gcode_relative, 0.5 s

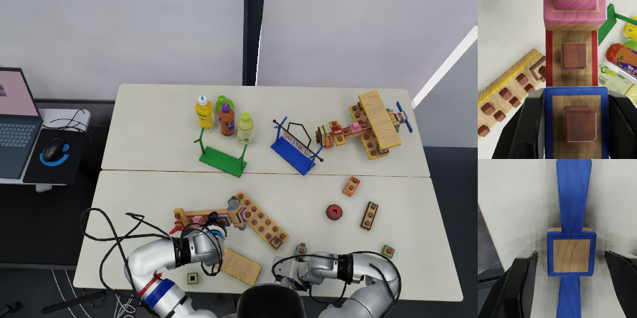R 150 -106 16, 5 15 -99, 97 -26 1, 49. L 294 134 141, 70 3 -72, 66 36 66, 31. Camera 41 49 1048, 44 2 -90, 2 -100 -2

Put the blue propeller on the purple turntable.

T1 G91 G1 X0.2 Y-0.1 Z-0.2 A0.2 B0.1 C-0.1 S16.2
T2 G91 G1 X0.0 Y0.0 Z0.0 A0.0 B0.0 C0.0 S16.7
